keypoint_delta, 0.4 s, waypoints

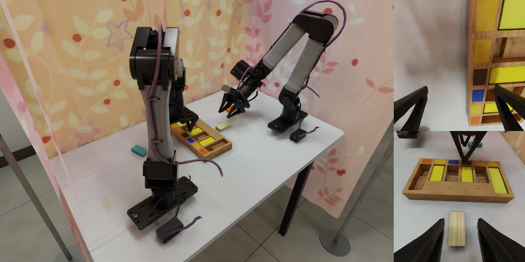R 116 538 862, -67 54 -50, -61 -4 79, 43. L -67 553 739, 5 100 3, 81 -6 58, 90. Camera 608, 0 59 81, 100 0 0

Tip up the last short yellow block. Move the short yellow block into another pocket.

R436487464513523513521529508 L500502507499500503501500501
